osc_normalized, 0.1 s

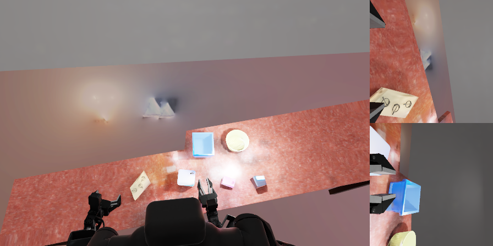R 280 -137 132, 98 14 -17, 14 -99 1, 33. L 257 336 138, 79 -18 -59, -24 -97 -1, 107. Camera 37 -30 1344, 43 -2 -90, -6 -100 0

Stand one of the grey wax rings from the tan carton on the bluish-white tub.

[-0.009, -0.093, 0.025, -0.004, 0.029, 0.037, 0.36, 0.000, 0.000, 0.000, 0.000, 0.000, 0.000, -1.00]
